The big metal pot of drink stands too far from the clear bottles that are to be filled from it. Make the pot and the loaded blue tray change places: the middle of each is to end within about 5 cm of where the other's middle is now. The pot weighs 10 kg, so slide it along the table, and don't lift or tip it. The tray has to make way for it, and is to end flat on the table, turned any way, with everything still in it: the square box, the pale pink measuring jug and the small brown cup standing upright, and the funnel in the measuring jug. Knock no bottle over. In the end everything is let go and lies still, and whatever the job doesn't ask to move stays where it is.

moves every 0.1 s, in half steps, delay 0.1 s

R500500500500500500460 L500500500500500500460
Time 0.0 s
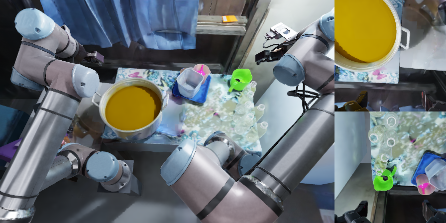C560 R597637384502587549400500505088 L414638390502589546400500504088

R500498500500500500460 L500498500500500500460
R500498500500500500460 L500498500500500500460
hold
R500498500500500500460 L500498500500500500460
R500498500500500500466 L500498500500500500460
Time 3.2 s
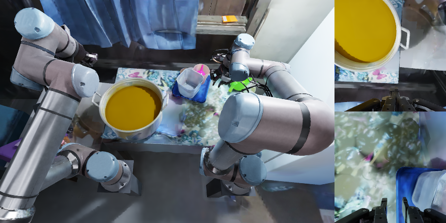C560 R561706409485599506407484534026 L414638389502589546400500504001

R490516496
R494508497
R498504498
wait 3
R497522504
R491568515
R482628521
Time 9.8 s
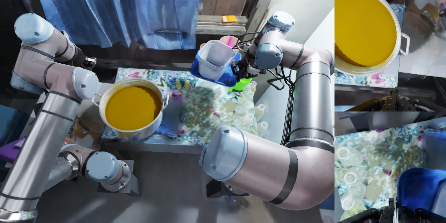C560 R577671390486599506407485533005 L410647384504592540400506497001

L443700355461448457500
L457714333460440447500
L470672363469452456500
L484676353468446450500
L498658364473448453500
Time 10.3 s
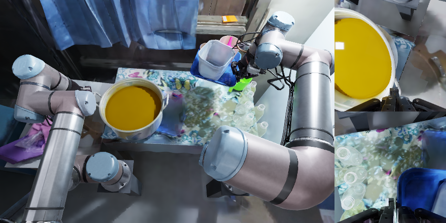C560 R576671390486599506407485533005 L402677362517595524409525468001

L505632383476454460500
L508592416485466471500
L507556448491480482500
L505530472496490489500
L502516486497494493500
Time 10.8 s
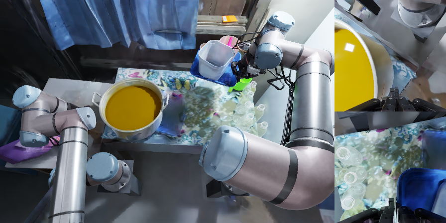C560 R577671390486599506407485533005 L402692349529594520421535449001

L501508494
L500504498
hold
hold
hold
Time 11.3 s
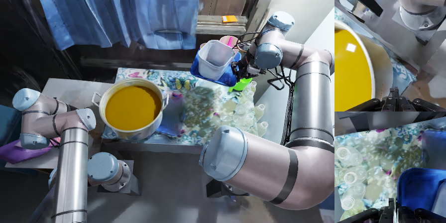C560 R576671390486599505407485533005 L402693348530593519423536448001

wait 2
L509522508
L529558519
L540576525
L535568520
L526548514
L515528507
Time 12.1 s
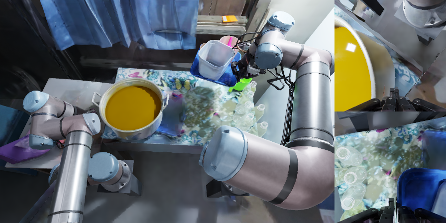C560 R576671390486599505407485533005 L407701351530593519423536448001

L508514503
L504506503
L500502500
L500502500
hold
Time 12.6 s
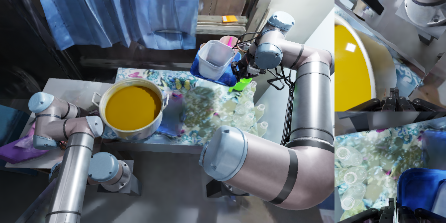C560 R576671390486599505407485533005 L408702351531593519423536448001

L504500503
L507502505
L512502510
L514504511
L518504513
L518504513
L525504518
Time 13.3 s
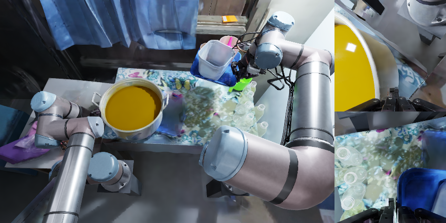C560 R576671390486599505407485533005 L410703353530593519423536448000

L531502521
L527500519
L535494522
L542492527
L538492525
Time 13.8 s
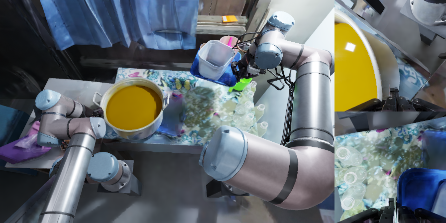C560 R576671390486599505407485533005 L412703354529594519423535447000

L546490530
L547488532
L536490524
L544488530
L548486530
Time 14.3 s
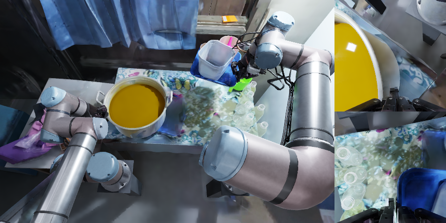C560 R576671390486599505407485533005 L416703357530594519423535447000

L536490524
L536488526
L542488529
L544490530
L547486532
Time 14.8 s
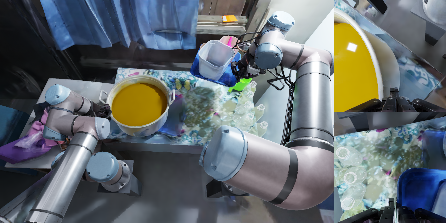C560 R576671390486599505407485533005 L418703359529594518423535447000

L555484536
L557484538
L566486543
L558480540504504499500
L558480540504504499500
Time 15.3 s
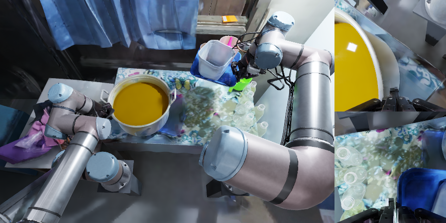C560 R576671390486599505407485533005 L421703360529594518423534446000

L555482536
L562484541
L557480536507504497500
L555480536505502497500
L553480533505502497500
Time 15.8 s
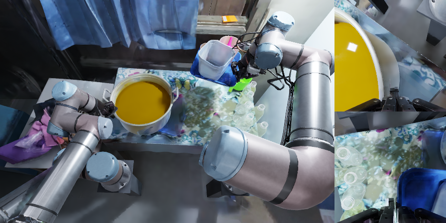C560 R576671390486599505407485533005 L423703362528594518422533446000

L557478536505502497500
L555478536507504497500
L557478538507502497500
L551476533507504497500
L553474533507504497500
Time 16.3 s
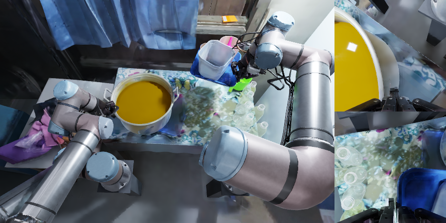C560 R576671390486599505407485533005 L425703363528594517422533446000

L546474530507504495500
L535482522
L537482522
L537480522505502497500
L536480524505502497500
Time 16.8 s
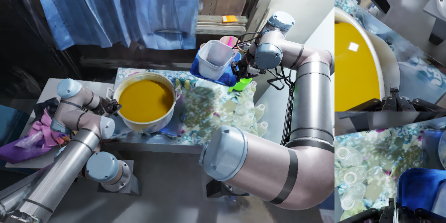C560 R576671390486599505407485533005 L427702364528594518422533447000

L535480522505502497500
L535478524505502497500
L533478522505502497500
L531482521505502497500
L527482519505502497500
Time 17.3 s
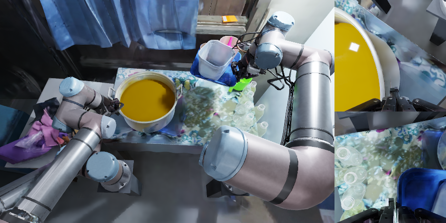C560 R576671390486599505407485533005 L430701366529594518422534447000

L522486516
L522486516
L520486513
L514486511
L509488510
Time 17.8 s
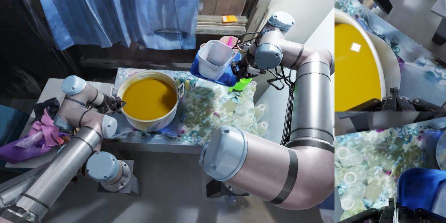C560 R576671390486599505407485533005 L432701367529594518422534447000

L509490508
L500500500500500500500
hold
L498500498
L496500497
L497500495
L497500495
L497500495
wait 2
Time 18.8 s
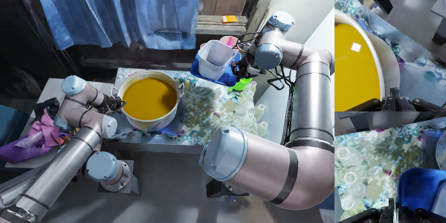C560 R576671390486599505407485533005 L432701367529594518422534447000

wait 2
L506502503
L511506506
L517508509
L520510512502500498500
L522510512
L526506513
L535504518
L546506526
